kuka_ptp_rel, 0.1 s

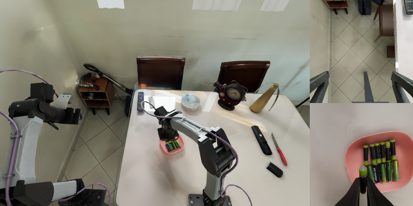R joints 35 108 79 -56 2 21, 303 -102 83, 10 2 -99, 25 -97 0, 10. L joints 12 74 90 -78 5 12, 277 356 305, 48 1 -88, -1 -100 -2, 90. Camera -109 -49 885, 64 2 -76, 4 -100 0

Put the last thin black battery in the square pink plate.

R: PTP_REL {A1 0.16, A2 0.49, A3 0.25, A4 0.34, A5 -0.02, A6 -1.21}
R: GRIP(4.1)
L: GRIP(89.6)
